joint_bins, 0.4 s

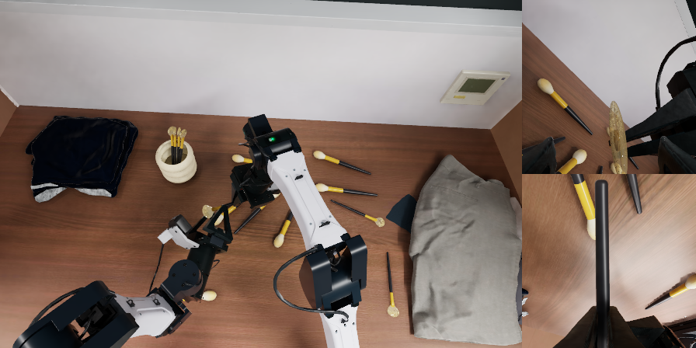R joints 24 131 128 -82 -27 84, 389 11 156, -12 44 -89, -86 -50 -13, 6. L joints -41 99 20 77 -29 -55, 350 58 165, 98 -20 -2, -10 -58 81, 63. Camera 65 -45 903, 47 0 -88, 5 -100 2

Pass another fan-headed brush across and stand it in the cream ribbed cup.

128 128 128 128 128 128 0 129 128 129 127 129 128 178
